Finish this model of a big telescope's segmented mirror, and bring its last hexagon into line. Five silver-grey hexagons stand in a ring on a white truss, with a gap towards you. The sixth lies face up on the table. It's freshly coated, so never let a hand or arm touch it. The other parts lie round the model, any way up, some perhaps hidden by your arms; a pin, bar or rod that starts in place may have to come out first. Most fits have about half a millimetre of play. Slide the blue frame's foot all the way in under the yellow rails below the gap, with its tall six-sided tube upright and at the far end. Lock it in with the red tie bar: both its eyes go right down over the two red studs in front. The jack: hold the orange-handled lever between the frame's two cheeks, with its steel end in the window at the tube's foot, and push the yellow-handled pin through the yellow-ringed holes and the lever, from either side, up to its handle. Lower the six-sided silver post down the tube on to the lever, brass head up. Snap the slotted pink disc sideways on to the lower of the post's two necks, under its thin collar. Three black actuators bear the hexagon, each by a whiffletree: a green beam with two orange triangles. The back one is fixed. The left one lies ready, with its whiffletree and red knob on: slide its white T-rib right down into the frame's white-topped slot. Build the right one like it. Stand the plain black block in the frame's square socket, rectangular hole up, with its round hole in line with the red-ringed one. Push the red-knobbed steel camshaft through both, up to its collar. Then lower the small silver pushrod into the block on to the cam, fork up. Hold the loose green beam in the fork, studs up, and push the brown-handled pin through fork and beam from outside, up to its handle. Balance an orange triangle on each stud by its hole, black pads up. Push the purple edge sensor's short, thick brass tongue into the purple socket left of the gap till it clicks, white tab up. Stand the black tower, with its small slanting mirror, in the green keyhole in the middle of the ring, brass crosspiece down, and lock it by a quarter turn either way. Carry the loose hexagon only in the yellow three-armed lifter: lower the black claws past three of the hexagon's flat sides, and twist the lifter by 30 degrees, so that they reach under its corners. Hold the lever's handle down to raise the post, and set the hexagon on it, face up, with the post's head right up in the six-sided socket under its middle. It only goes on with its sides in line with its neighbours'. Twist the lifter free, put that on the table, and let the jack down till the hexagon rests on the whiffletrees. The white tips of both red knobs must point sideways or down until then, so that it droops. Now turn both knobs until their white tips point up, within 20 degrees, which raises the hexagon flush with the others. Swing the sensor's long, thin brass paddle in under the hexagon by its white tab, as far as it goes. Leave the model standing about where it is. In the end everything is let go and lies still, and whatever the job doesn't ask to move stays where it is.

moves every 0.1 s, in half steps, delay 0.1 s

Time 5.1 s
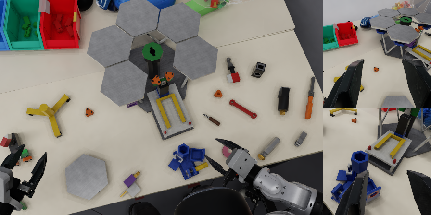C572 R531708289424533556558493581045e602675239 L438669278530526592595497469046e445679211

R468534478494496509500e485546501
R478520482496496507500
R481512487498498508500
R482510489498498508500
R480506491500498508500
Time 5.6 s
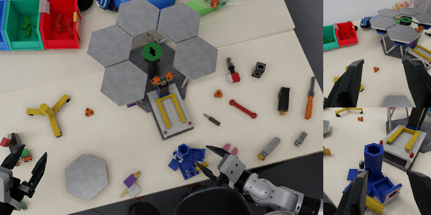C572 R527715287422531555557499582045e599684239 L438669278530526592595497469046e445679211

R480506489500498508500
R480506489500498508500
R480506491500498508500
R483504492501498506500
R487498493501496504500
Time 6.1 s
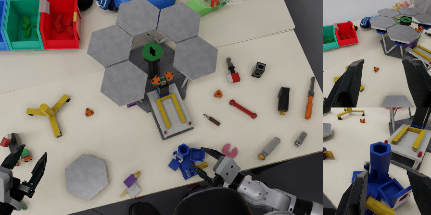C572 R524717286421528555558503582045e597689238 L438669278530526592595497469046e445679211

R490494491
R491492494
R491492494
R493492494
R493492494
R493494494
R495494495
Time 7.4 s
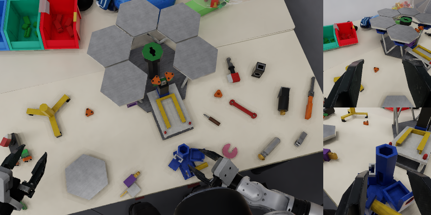C572 R521716286419525554556504583045e595691238 L438669278530526592595497469046e445679211

R474516521
R489518512497502495500
R492516508495502495500
R489512510
R487510511
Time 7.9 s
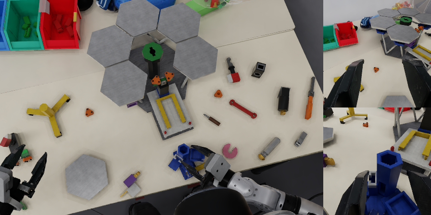C572 R517718289420526554556503583045e592695241 L438669278530526592595497469046e445679211

R492510508
R492510508
R489510510
R489510512
R494508509
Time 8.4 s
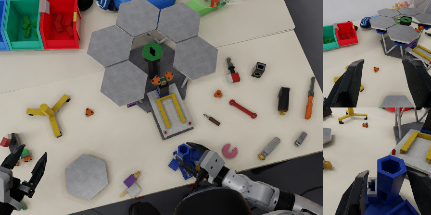C572 R515719290420526554556503582045e590698243 L438669278530526592595497469046e445679211

R499506504498502500460
R500504502498500500460
R500504502498500501470
R500504502498500500472
R501502502498502500472
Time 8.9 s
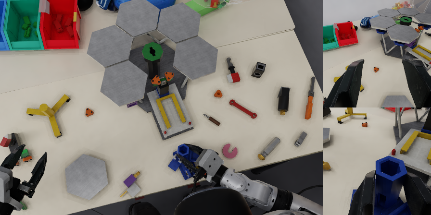C572 R514719291420526554557503582029e589699243 L438669278530526592595497469046e445679211

R502504500498500500472
hold
hold
hold
hold
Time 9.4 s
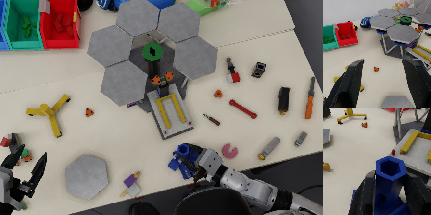C572 R514719291420526554557504582029e590698244 L438669278530526592595497469046e445679211

R502482500
R501460502
R506434518501500502490
R507414537506500508490
R503430546506504508490
R493452544505506505490
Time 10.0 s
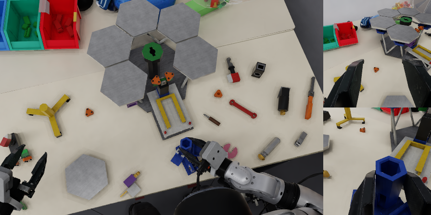C572 R516710296420528554557503582029e591695248 L438669278530526592595497469046e445679211

R491468537503506505490
R494478534503506503490
R497484522503506503490
R495488519503504503490
R494492517503504503490
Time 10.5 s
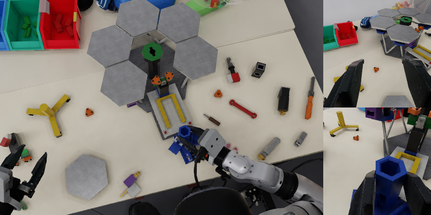C572 R515707301422528556559504581029e588696253 L438669278530526592595497469046e445679211

R491494518505504503490
R491496518505504503490
R493496521506504501490
R493494519508504502490
R495490513507502504490
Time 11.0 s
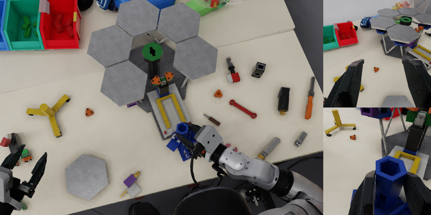C572 R513709303423528557560505580029e587697255 L438669278530526592595497469046e445679211

R496488509507502504490
R498488508506502501490
R498488508
R499488506
R499488506
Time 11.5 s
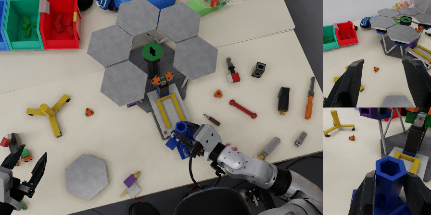C572 R513709304423528558561504579029e586697255 L438669278530526592595497469046e445679211

R499488506
R499490504
R499492504
R500492502
R500496502
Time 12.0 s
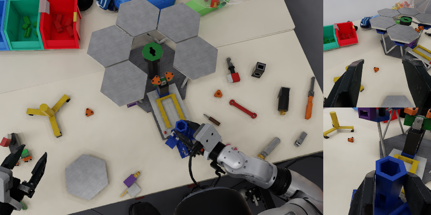C572 R513708304423526558561503579029e586697255 L438669278530526592595497469046e445679211

hold
hold
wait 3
R500506502500500502490
R499510504498500501490
R498510508
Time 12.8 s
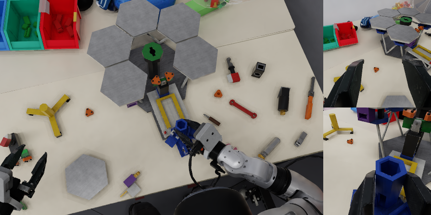C572 R513708305423525559562503579029e585697256 L438669278530526592595497469046e445679211

R496510509
R496506509
R494506509
R493504511
R493504511
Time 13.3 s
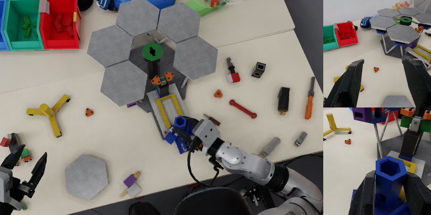C572 R512709308423526559562503579029e584698257 L438669278530526592595497469046e445679211

R495502511
R495502513
R495500511
R495500511
R495500513
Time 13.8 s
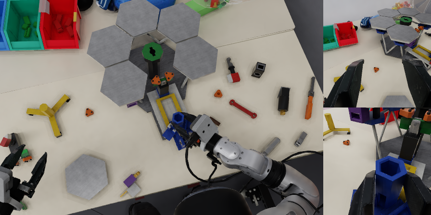C572 R511709310423526558561503579029e583698259 L438669278530526592595497469046e445679211

R495500513
R495500513
R494500515
R495500513
R495500513
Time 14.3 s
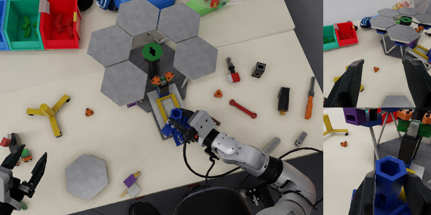C572 R510709313423526558561503579029e581698261 L438669278530526592595497469046e445679211

R495500513
R495500511
R495500513
R495500513
R495500513
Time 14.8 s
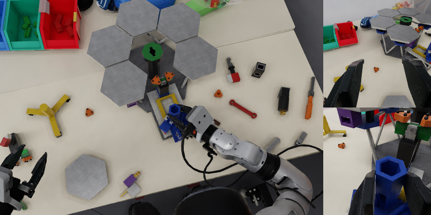C572 R509709316423526558561504579029e579698262 L438669278530526592595497469046e445679211

R495500511
R495500511
R496500507
hold
hold
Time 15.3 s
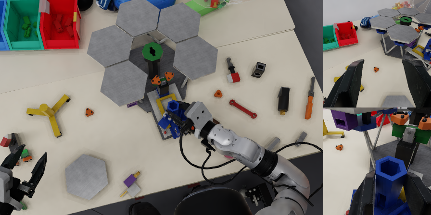C572 R508709318423526558561504579029e578698264 L438669278530526592595497469046e445679211

hold
R497500505500500500507
R496500509
R495500513
R494500515
R495500513
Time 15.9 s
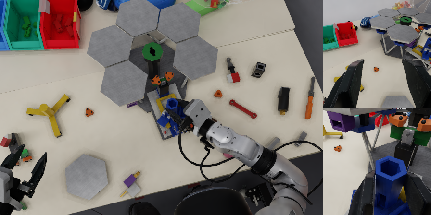C572 R507709320423526559561504579029e577698265 L438669278530526592595497469046e445679211

R495500513
R495500513
R495500511
R495500511
R495500513
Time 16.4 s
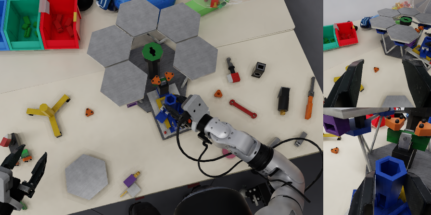C572 R506709323423526559562504579029e575697267 L438669278530526592595497469046e445679211

R495500513
R495500511
R495500511
R496500509
R496500507
